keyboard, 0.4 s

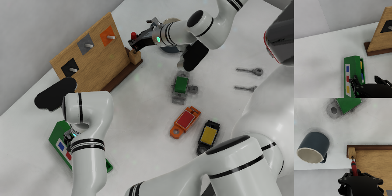R -36 961 742, -52 72 46, -65 1 -76, 16. L -170 967 446, -16 97 21, 78 -1 62, 58. Camera 1079, 0 87 50, 100 0 0

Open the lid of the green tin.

R> x16 L> a27 f4 s22
